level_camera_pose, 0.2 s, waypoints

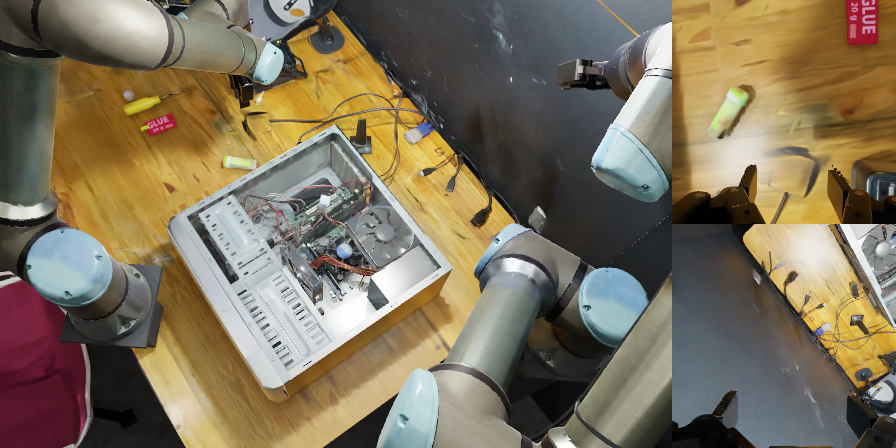R 376 705 527, 3 87 49, -100 0 8, 88. L -220 1199 862, -5 99 -14, -43 11 90, 60. Camera 1329, 1 92 40, 100 -1 0
R594676382503587549400500508088 L445800466495599486457511590060

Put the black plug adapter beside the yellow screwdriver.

L473783454489597481457513589061
